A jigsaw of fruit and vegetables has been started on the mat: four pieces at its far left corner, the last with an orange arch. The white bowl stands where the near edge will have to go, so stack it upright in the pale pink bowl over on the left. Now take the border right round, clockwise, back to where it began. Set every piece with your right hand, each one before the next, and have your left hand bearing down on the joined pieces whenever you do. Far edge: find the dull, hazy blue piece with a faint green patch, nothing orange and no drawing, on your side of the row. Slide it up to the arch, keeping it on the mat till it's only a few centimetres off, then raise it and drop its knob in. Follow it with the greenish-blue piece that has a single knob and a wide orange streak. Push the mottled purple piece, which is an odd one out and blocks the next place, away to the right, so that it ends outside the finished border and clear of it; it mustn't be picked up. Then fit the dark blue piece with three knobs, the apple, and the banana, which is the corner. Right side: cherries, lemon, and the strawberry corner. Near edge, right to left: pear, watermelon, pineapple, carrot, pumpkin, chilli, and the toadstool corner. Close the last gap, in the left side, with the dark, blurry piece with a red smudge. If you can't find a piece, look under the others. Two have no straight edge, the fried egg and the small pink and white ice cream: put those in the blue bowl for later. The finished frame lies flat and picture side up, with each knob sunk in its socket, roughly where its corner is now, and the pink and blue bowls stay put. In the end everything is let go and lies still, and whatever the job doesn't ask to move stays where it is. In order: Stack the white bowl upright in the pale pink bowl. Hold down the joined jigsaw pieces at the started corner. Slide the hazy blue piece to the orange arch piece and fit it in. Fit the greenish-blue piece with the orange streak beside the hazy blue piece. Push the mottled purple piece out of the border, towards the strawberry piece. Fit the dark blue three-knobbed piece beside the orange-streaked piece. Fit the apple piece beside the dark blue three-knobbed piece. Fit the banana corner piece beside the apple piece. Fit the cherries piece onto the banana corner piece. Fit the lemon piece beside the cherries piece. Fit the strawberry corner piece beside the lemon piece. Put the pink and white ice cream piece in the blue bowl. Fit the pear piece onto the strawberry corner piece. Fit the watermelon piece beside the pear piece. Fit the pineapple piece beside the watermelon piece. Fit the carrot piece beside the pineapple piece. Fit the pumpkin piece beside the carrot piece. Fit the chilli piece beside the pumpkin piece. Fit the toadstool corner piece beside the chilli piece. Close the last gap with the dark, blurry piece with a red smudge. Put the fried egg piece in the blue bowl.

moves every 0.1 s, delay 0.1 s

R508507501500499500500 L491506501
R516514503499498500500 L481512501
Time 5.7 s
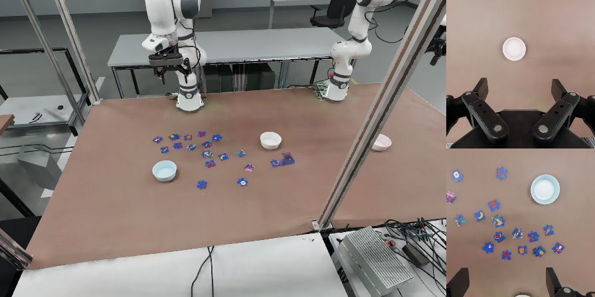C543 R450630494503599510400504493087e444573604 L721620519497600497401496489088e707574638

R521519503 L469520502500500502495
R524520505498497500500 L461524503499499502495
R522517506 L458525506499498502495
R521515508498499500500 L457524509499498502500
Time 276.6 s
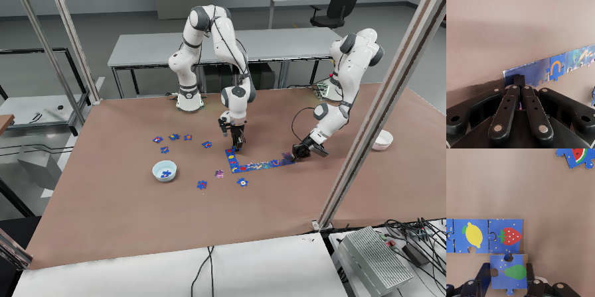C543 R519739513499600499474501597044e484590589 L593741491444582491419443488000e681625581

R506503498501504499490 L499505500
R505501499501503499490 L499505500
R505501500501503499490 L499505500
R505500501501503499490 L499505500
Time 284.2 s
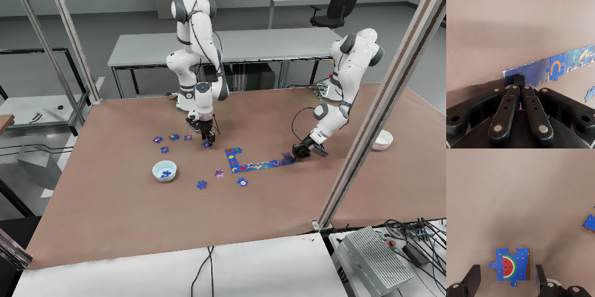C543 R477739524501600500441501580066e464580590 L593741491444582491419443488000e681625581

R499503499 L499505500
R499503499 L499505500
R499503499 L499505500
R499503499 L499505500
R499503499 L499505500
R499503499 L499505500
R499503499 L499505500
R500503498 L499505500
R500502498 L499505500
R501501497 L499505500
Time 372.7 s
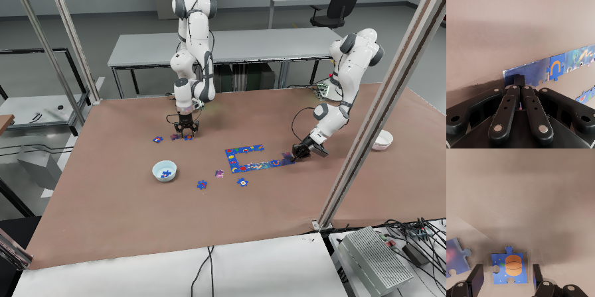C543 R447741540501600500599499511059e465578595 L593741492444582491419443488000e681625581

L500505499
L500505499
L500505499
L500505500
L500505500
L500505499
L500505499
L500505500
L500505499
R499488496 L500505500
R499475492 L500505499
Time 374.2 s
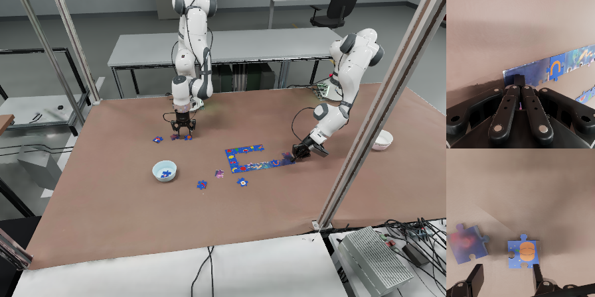C543 R443736537498600499599502512059e464577600 L593741492444582491419443488000e681625581

R510469489e535505541 L500505499
R506476488 L500505499
R504485491499502502500 L500505499
R504491494500503500500 L500505499
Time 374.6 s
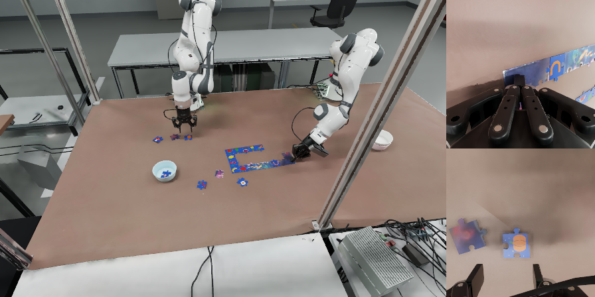C543 R446729536499600500599501513059e471577611 L593741492444582491419443488000e681625581

R506493495500503499500 L500505499
R508494495500503498500 L500505500
R508495495500503498500 L500505500
R506496496 L500505499
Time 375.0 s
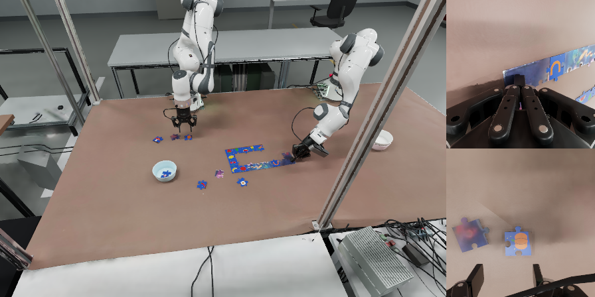C543 R446728536499600500599501512059e473577612 L593741492444582491419443488000e681625581

R503497498 L500505500
L500505500
L500505500
L500505499
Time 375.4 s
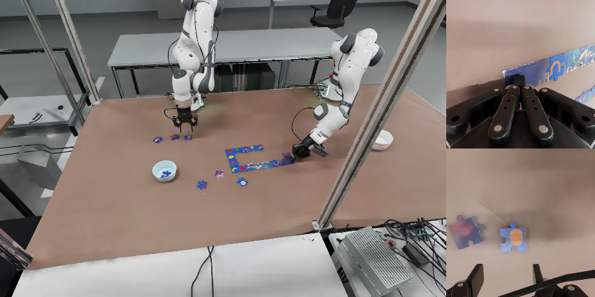C543 R447727535500600500599500511059e473577613 L593741492444582491419443488000e681625581

L500505499
L500505499
L500505500
R499502502e499500498 L500505500
R498504503501500501500e499500495 L500505499
R496508505503500501500e498500491 L500505500
R494512508505500502500e496500485 L500505499
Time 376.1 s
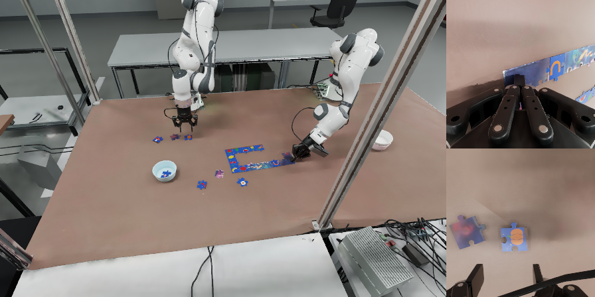C543 R447727535500600500599500510059e473577613 L593741492444582491419443488000e681625581

R491516511506500502500e493500479 L500505500
R490519512508500502500e488499473 L500505500
R491520511508500502500e482498469 L500505499
R496520509508500500500e475497467 L500505499
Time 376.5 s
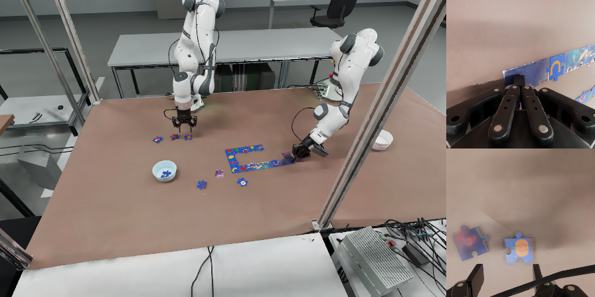C543 R445730538497600505600503509059e475578610 L593741492443582491419443488000e681625581

R502519505507500498500e467495466 L500505500
R509517500505500495500e459493467 L500505499
R513513495503500493500e452491470 L500505499
R517508489501499492500e447490476 L500505500
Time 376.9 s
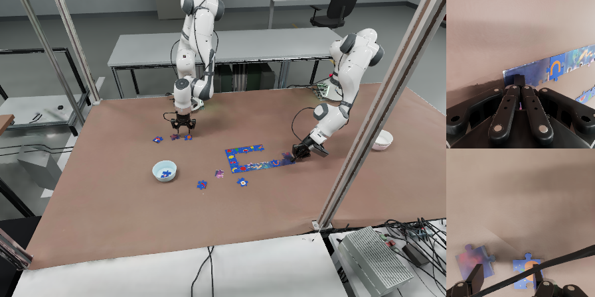C543 R441737544491598516599507509059e473579601 L593741492443582491419443488000e681625581

R519503484499499491500e444489482 L500505500
R521497478496499491500e443489489 L500505500
R521491473494499491500e444488496 L500505499
R520485469492499492500e447488503 L500505500
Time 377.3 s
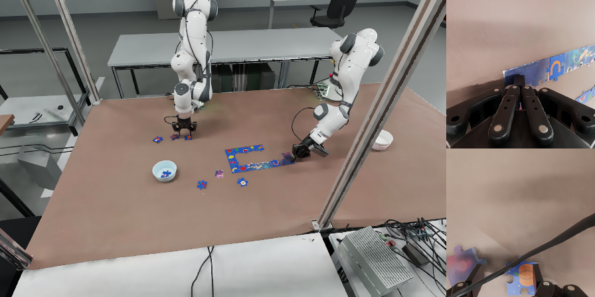C543 R443740543494598520599504509059e465579594 L593741492443582491419443488000e681625581

R518480466490499492500e450488509 L500505500
R516477464489498494500e453489513 L500505500
R513476465489498495500e453489514 L500505499
R511475467489498496500e453490515 L500505500
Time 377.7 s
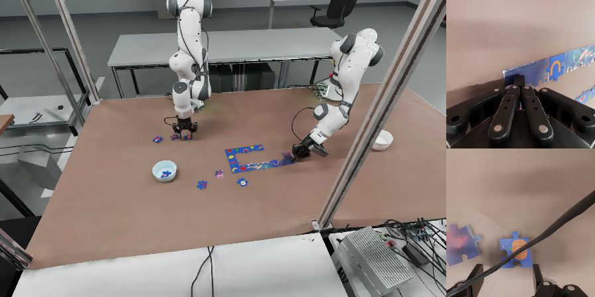C543 R446737536498599515600501509059e458577594 L593741492443582491419443488000e681625581

R510475470490498497500e452490515 L500505499
R510477473490497497500e450491514 L500505499
R510481477492497498500e448492511 L500505500
R509486482493498497500e446493507 L500505500
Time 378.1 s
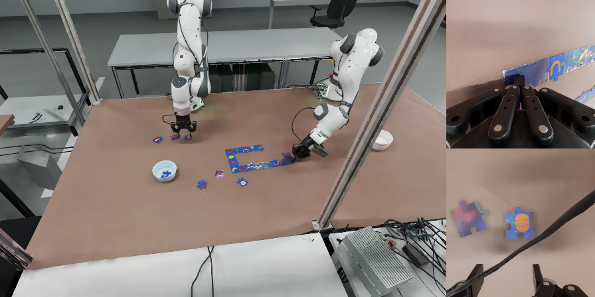C543 R445730527498600506600502509059e458576599 L593741492443582491419443488000e681625581

R508491487495498497500e445494503 L500505499
R506495490496498497500e445494499 L500505499
R506498493497498497500e446495497 L500505500
R507499494498498497500e446495496 L500505500
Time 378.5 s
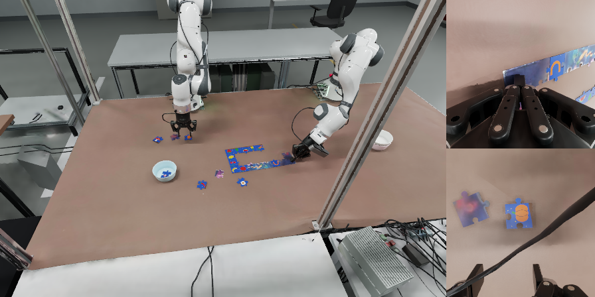C543 R446727524498600502600502509059e458575601 L593741492443582491419443488000e681625581

R507500494498498497500e446496495 L500505499
R507500494498498497500e446496495 L500505499
R508500495498499497500e446496495 L500505499
R507501497498500497500e448496496 L500505499
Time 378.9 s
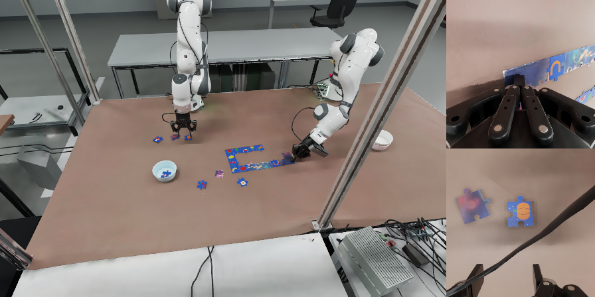C543 R446727523497600501599503511059e457575601 L593741492443582491419443488000e681625581

R505501499499501497500e451496496 L500505500
R502501501e455497497 L500505499
R500501502e459497497 L500505499
R499501502e464498498 L500505500
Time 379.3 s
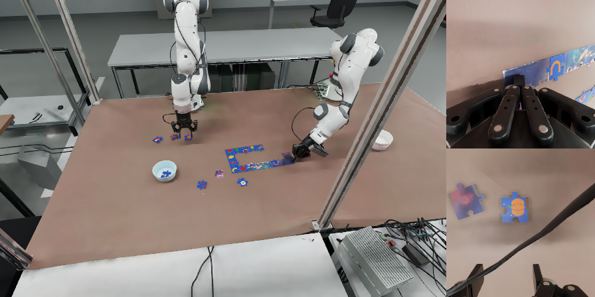C543 R448727522501600500599499512059e454574601 L593741492443582491419443488000e681625581

R499501502e467498498 L500505499
R498501502e468498499 L500505500
R498500501e469498499 L500505499
Re468498499 L500505499
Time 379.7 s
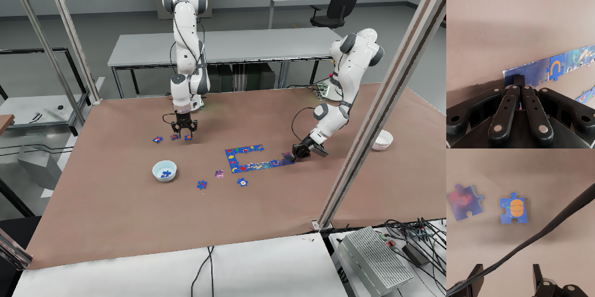C543 R448727523501600500599499512059e453574601 L593741492443582491419443488000e681625581

Re468498499 L500505500
R497499500e468498498 L500505499
R497500500e468498498 L500505500
R497500500e468498498 L500505499
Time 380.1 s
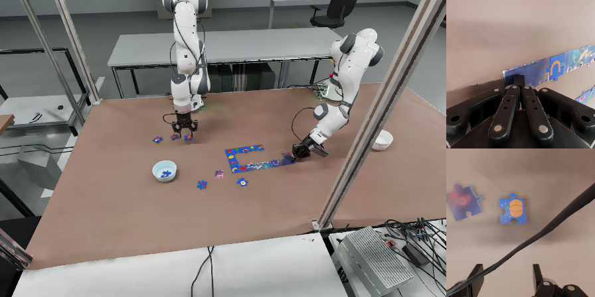C543 R448727523501600500599499512059e453574601 L593741492443582491419443488000e681625581

R497500500e468498498 L500505500
R497500500e468498498 L500505499
R497500500e468498498 L500505499
R497500500e468498498 L500505499
R498500500e467498498 L500505500
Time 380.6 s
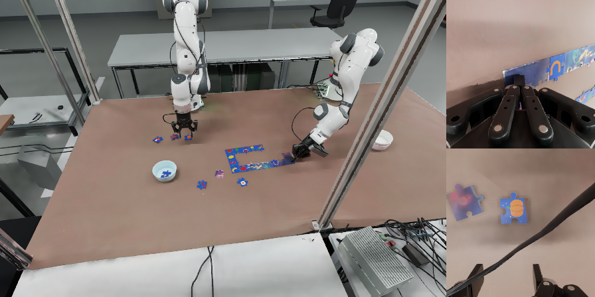C543 R448727523501600500599499512059e453574601 L593741492443582491419443488000e681625581

Re466498498 L500505499
Re464498498 L500505499
Re463498497 L500505500
Re462498497 L500505500
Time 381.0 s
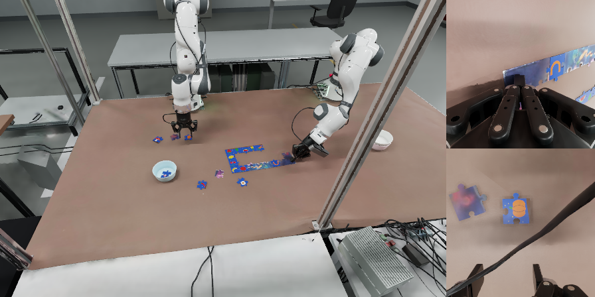C543 R447727523500600500599501513059e454574601 L593741492443582491419443488000e681625581

R500507511 L500505499
R500514522 L500505499
R501519531e506501500 L500505499
R503520533e506501499 L500505499
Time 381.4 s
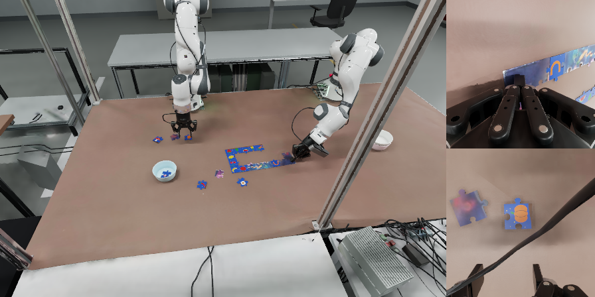C543 R446729526499600500599501511059e454574601 L593741492443582491419443488000e681625581

R503518530 L500505499
R500512520500495500500 L500505500
R499510515500493500500 L500505499
R500509511500493499500e508502496 L500505499
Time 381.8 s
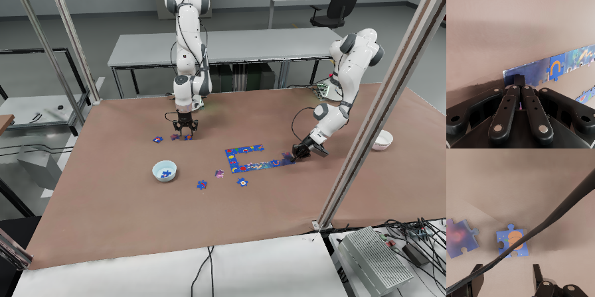C543 R447734535499600501600501504059e456575601 L593741492443582491419443488000e681625581

R501509510499493499500e511503495 L500505499
R501508508499489499500 L500505499
R498506506500485500500 L500505500
R498506506500483500500 L500505500
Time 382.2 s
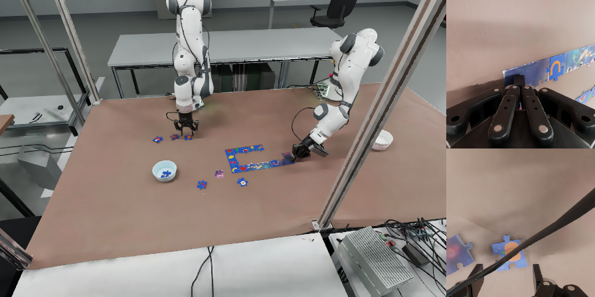C543 R447737538500600500600501496059e458575599 L593741492443582491419443488000e681625581

R498506505500483499500e514504496 L500505499
R499506505499483499500e515505495 L500505499
R499506503499482500500 L500505499
R499503500499482500500 L500505499
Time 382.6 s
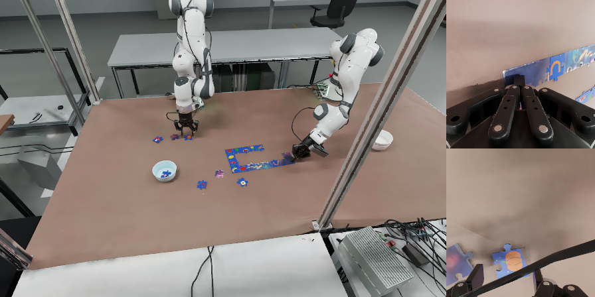C543 R447739541500600501600500495059e461576598 L593741492443582491419443488000e681625581

R500501498500483500500 L500505500
R500499496499483499500 L500505500
R502498495499483498500 L500505499
R503498495499483498500 L500505499
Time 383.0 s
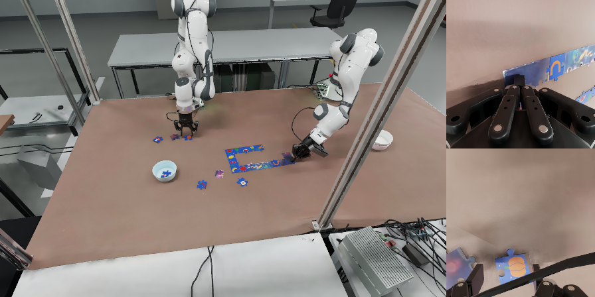C543 R446740542498600501600502496059e464577597 L593741492443582491419443488000e681625581

R503498495499483498500 L500505499
R503498494499483498500 L500505499
R503498495500484498500 L500505499
R503499496500485499500 L500505500
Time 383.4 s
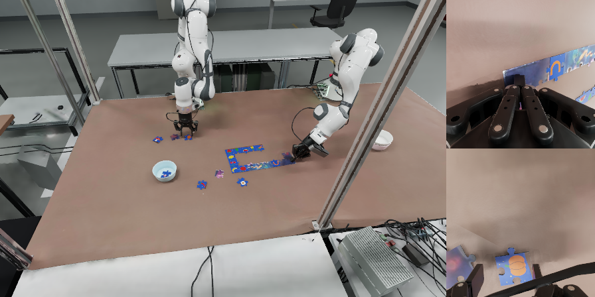C543 R446740541499600500600501498059e464577597 L593741492443582491419443488000e681625581

R503499498500487499500 L500505500
R502500500501488499500 L500505499
R502500501501490499500 L500505499
R502500502501492499500 L500505499
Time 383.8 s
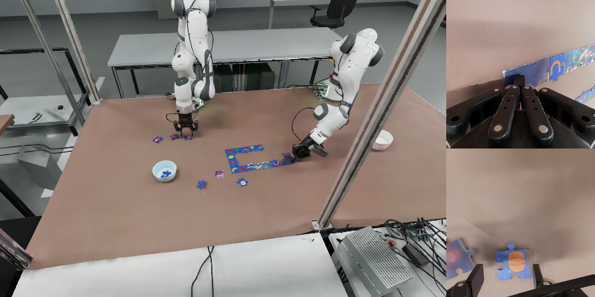C543 R446740540499600500600501504059e463577597 L593741492443582491419443488000e681625581

R502500501501495499500 L500505499
R501500501500497499500 L500505500
L500505499
L500505500
